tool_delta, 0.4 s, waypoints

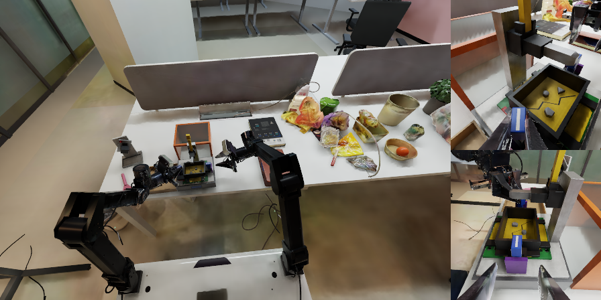R -60 712 528, -94 31 -11, -11 -1 99, 41. L -250 724 499, 63 31 71, 74 1 -67, 14. Camera 831, -3 77 64, 100 3 0

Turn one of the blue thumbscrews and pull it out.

R500500500500500500499 L499497502529501490486
